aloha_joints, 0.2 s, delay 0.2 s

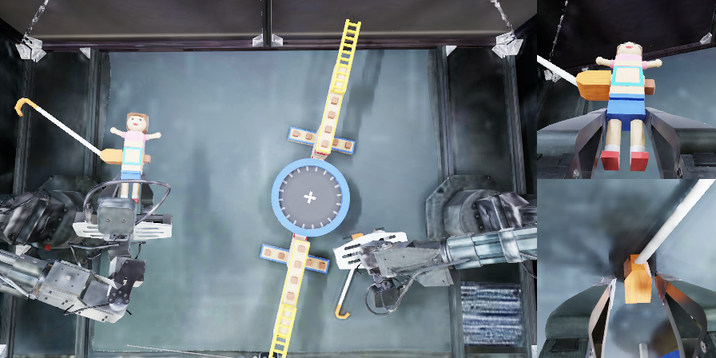R joints 15 -2 45 -5 48 -84, -52 -211 18, 7 -2 -100, -23 97 -3, 34. L joints -26 -10 36 51 104 -114, 71 244 222, 89 10 -44, 0 -97 -24, 30. Camera 0 -7 853, 11 1 -99, 0 -100 -1
[-0.456, -0.177, 0.621, 0.882, 1.822, -1.985, 0.48, 0.254, -0.040, 0.790, -0.093, 0.830, -1.474, 0.55]

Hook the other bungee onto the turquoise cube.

[-0.456, -0.177, 0.621, 0.882, 1.822, -1.985, 0.00, 0.263, -0.103, 0.749, -0.086, 0.938, -1.475, 0.60]
